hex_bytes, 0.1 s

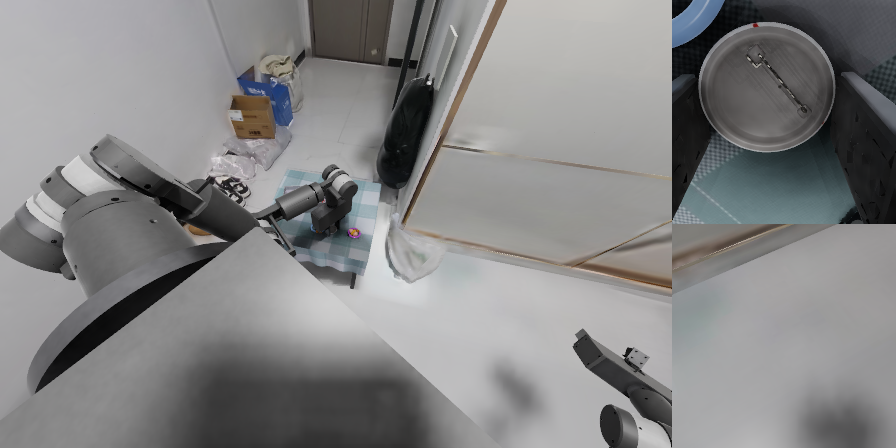R 672 652 62, 52 65 54, 72 -1 -69, 86. L -14 779 501, 0 100 0, 76 0 65, 42. Base. Head 42 56. Camera 792, 0 83 56, 100 0 0

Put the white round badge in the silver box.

80080080080080080000080080080080080080092F800800800800800
